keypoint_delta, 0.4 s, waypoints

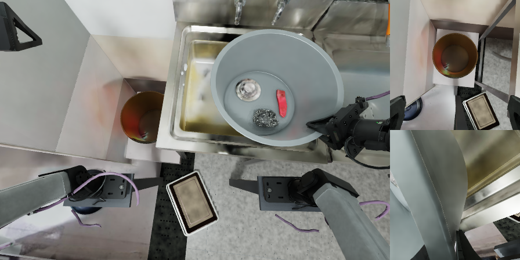R 301 404 120, -33 87 38, 55 50 -67, 12. L -357 249 249, 2 88 48, 100 -2 1, 90. Camera 712, -1 96 27, 100 1 0

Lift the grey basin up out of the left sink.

R472621595509509488495496503
